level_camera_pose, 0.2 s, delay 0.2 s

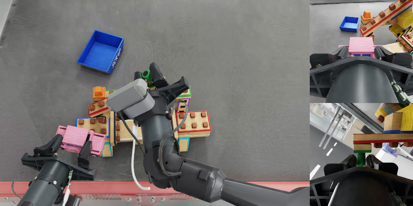R 1 535 351, -13 16 98, -82 54 -20, 18. L -171 660 234, 22 43 88, 97 -4 -22, 52. Camera 840, 3 88 47, 100 -3 0
R500634338487516598418554480018 L457665309522543588597496478052

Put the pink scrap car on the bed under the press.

R500634338487516598418554480016 L466666306524545586596498474049
